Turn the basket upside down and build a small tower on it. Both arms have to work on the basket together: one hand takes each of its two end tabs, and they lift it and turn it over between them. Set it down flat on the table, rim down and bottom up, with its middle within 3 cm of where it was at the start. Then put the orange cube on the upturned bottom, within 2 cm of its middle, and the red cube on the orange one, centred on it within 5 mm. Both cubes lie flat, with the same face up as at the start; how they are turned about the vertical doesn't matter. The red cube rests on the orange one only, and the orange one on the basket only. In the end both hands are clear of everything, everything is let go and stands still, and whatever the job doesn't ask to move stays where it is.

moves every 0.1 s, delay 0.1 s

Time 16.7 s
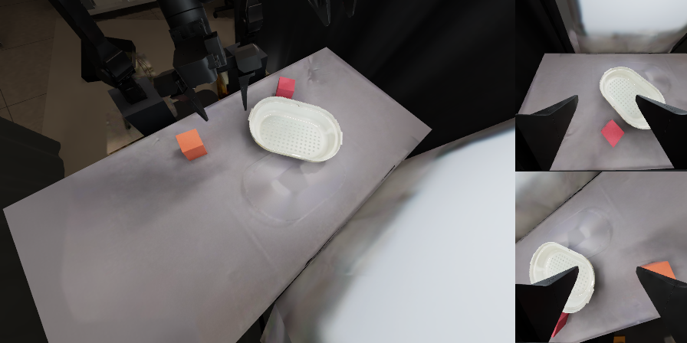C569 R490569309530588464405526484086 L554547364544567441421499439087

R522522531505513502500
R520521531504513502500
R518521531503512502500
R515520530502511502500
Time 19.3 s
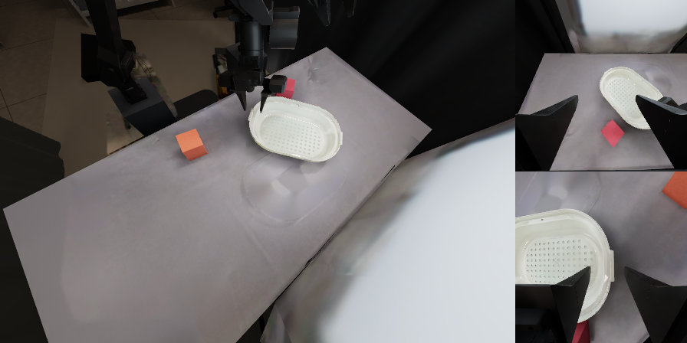C569 R505595336509592461405520525049 L554547364544567441421499439087

R501504498
R501504498
R500505498
R500505499
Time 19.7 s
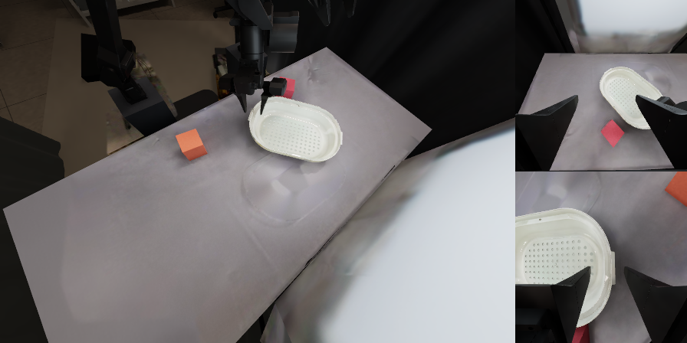C569 R505596335509592461405520525049 L554547364544567441421499439087

R500505499
R501505498
R501504498
R501504498
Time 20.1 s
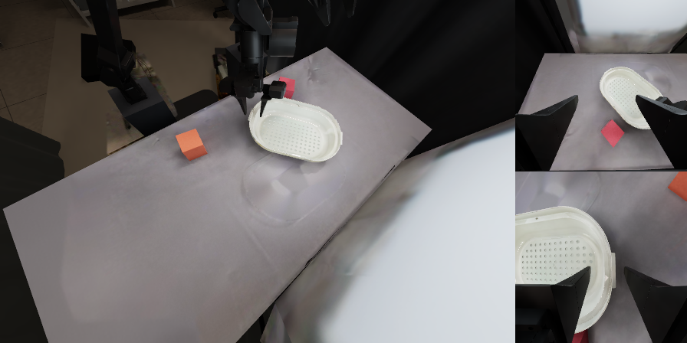C569 R505598334509592461405520525049 L554547364544567441421499439087

R500504498
R500502499
hold
hold
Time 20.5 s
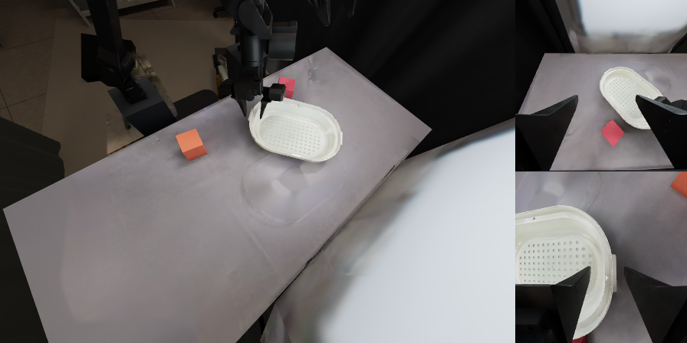C569 R505599334509592461405520525049 L554547364544567441421499439087

hold
R500502500500500500460
R500504499500500500460
R499505498500500500465
R500504499500500500487
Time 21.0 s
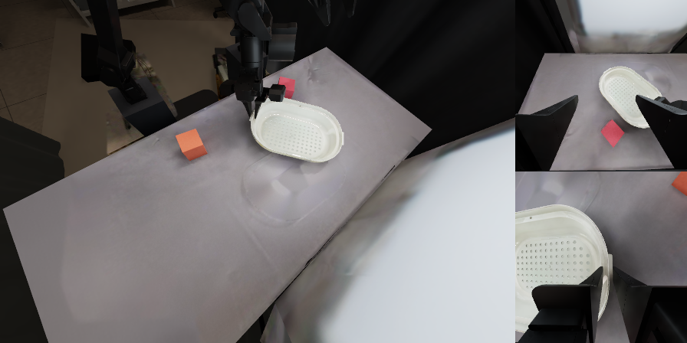C569 R506600334509592461405520525012 L554547364544567441421499439087

R500505499500500500490
R499506498500500500490
R499506498500500501490
R499506499
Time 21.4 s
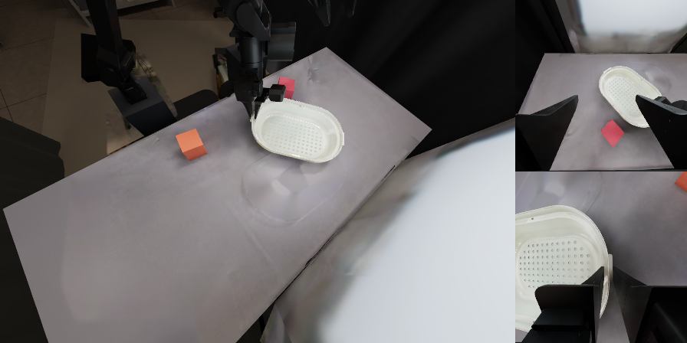C569 R506600333511591461406522524010 L554547364544567441421499439087

R498506499
R498505499
R499505499
R498505499
R498505499
R498505499
R498505499
R498505499
R498505499
R498505499
R498505499
R498505499
R498505500
R498505500
R496504495500496501490
R494504491500491501490
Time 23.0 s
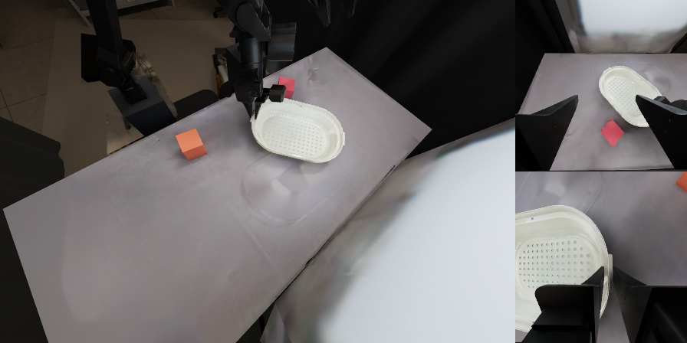C569 R506600333512591461405522524010 L554547364544567441421499439087

R493503487500487502490
R492503486500486502490
R494504489500489501491
R494504489500488501491
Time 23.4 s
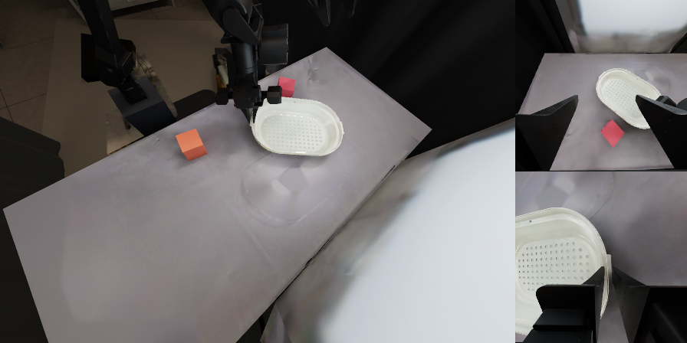C569 R505600329517592463403522509009 L554547364544567441421499439087

R495503487500487501491
R495503487500489501491
R496504489500490502491
R497504489499489502491
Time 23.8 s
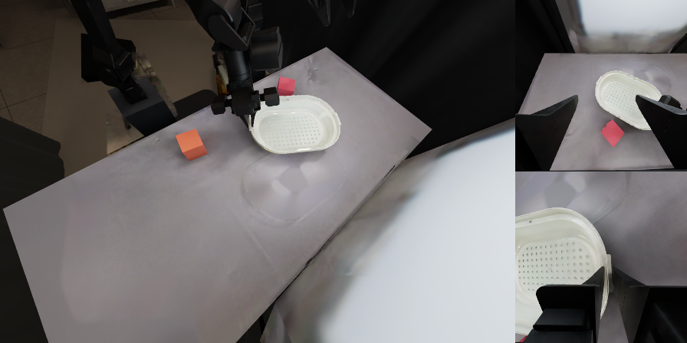C569 R503600324524591468403522491009 L554547364544567441421499439087

R498503489499489501491
R498503492500492501491
R498504493500493501491
R498504493500493501491
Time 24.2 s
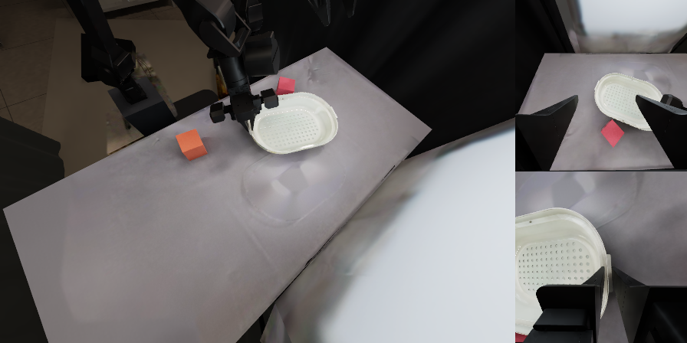C569 R503600321528591471405522478009 L554547364544567441421499439087

R498504493500493501491
R499503493500493501491
R499503494500494502491
R498503495499496502491
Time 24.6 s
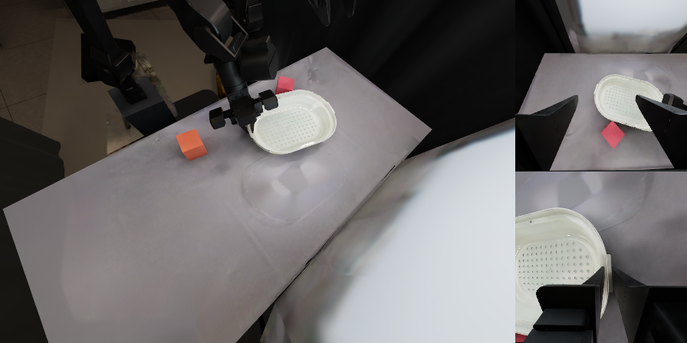C569 R504600318531591474408523468009 L554547364544567441421499439087

R499504496500496501491
R499504495500496501491
R500504495500495501491
R500504495500495501491
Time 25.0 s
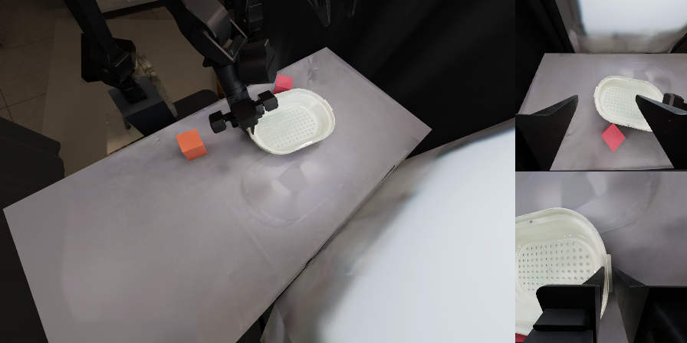C569 R504600317533591476410523463009 L554547364544567441421499439087

R500504495500495501491
R499504495500495501491
R499504497500496501491
R499505496500496502491
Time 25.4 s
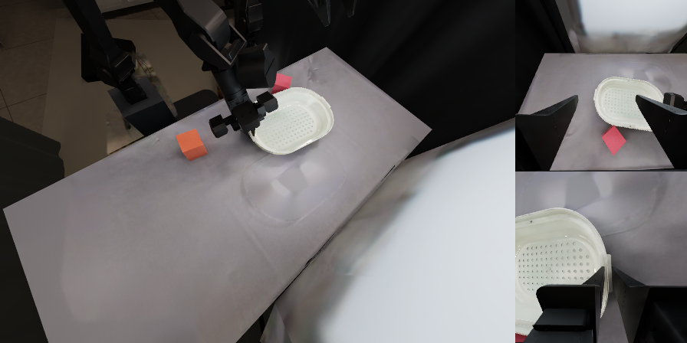C569 R505600315535591478413523456009 L554547364544567441421499439087

R499506496500496502491
R500505495500495501491
R499505496500496501491
R499505498
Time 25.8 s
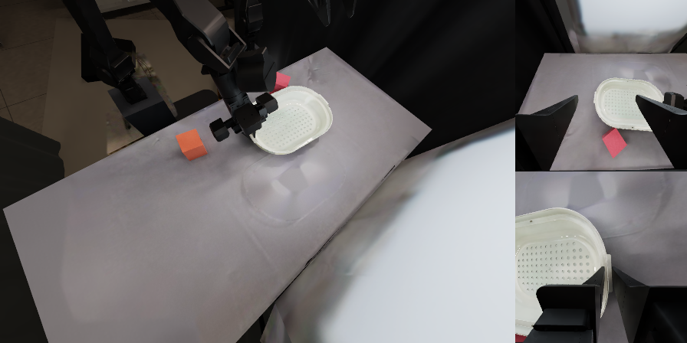C569 R505600314536591480416523451009 L554547364544567441421499439087

R499505499
R498505500
R498505500
R498505500
R498505500
R498504500
R498505500
R498505500
R498505500
R498505500
R497505499
R498504500
R498504500 L506512496501501502500
R497506500 L520544488504503508500
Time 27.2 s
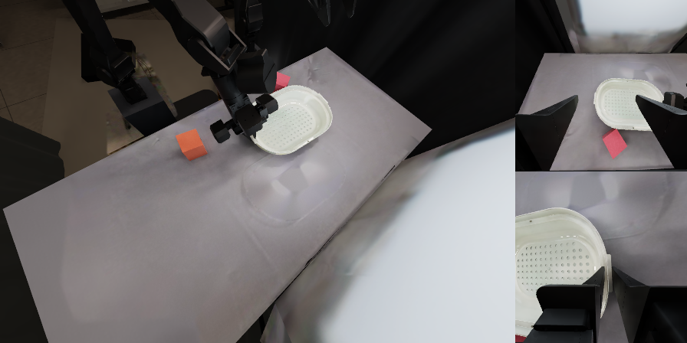C569 R506600313537591480417523450009 L554547364544568441421498439087

R498504500 L534582485505504515500
R498505500 L536601492504505519500
R498505500 L527596502502504518500
R498505500 L515564506500503512500
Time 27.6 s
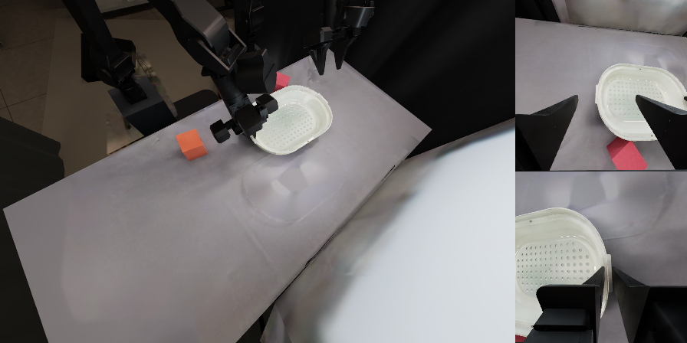C569 R506600313537591480417523450009 L564574361529577443420487442087

R498504500 L505528503500502505500
R498504500 L502504500
R498505500
R498505500
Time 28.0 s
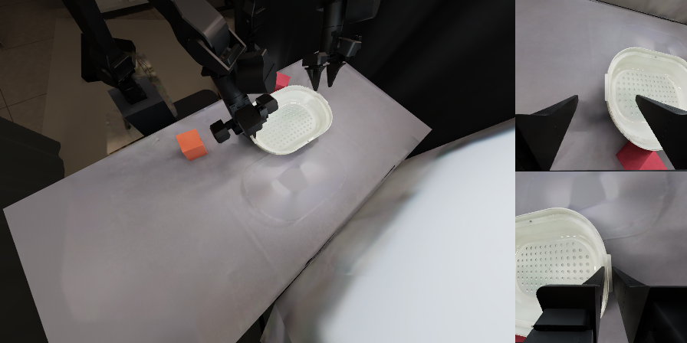C569 R506600313537591480417523450009 L567591363518580443420478444087

R498504500
R497505499
R498504500
R498505500
R498504500
R498505500
R498504500
R498505500
R498505500
R498505500
R498505500
R498505500
R498505500 L500504496500499500495
R498505500 L501507492500500500495
R498505500 L500508491500500500494
R498505500 L501507492500500501494
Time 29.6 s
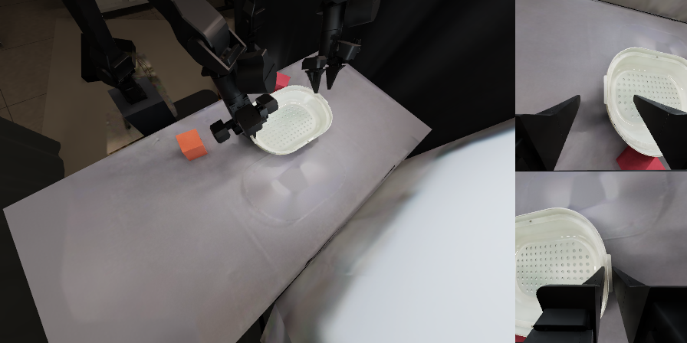C569 R506600313537591480417523450009 L567592361519580443420479444080

R497505500 L501506492500500500494
R498505500 L501506493500500500494
R498505500 L501505495500500500494
R498505500 L500503496500500500494
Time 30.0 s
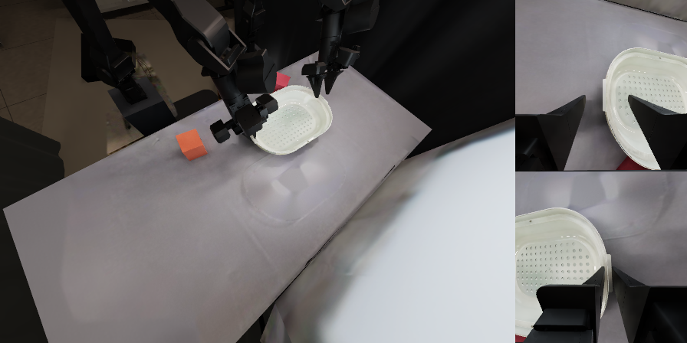C569 R506600313537591480417523450009 L568595358519580443420479444065

R498505500 L501504496500500500494
R498505500 L501504496499500500494
R498505500 L501505497500500501494
R498505500 L500504497500500501495
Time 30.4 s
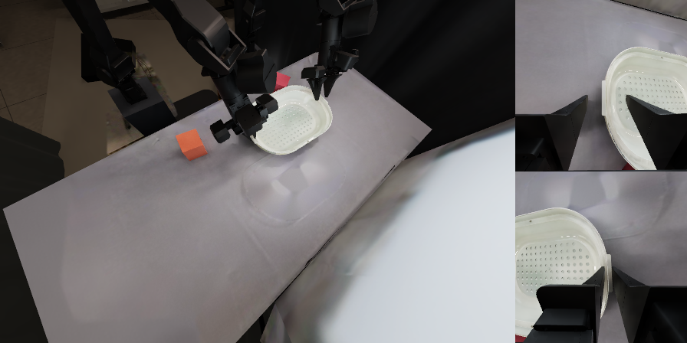C569 R506600313537591480417523450009 L568596357519580443420479444053

R498505500 L500504497
R498505500 L501504497
R498505500 L500504497
R498505500 L501504497
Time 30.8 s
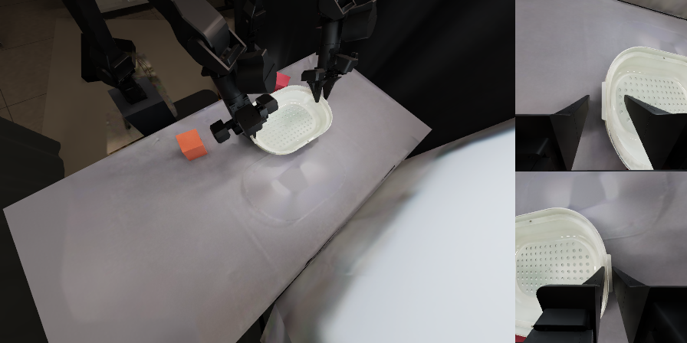C569 R506600313537591480417523450009 L568598356518580443420478444052

R498505500 L501503497
R498505500 L501504497
R498505500 L501503497
R498505500 L501504497
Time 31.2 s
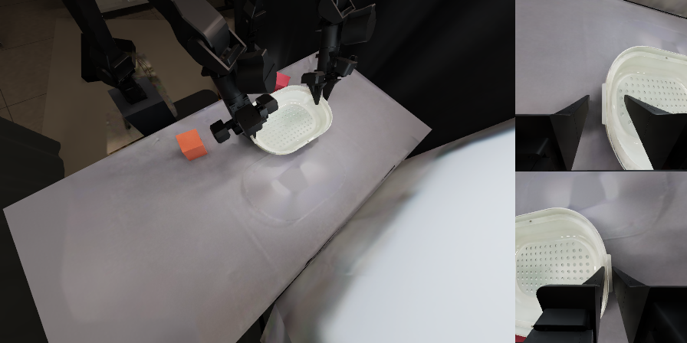C569 R506600313537591480417523450009 L569599355518580443420478444052

R498505500 L501504498
R497505499 L500502498
R498505500
R498505500
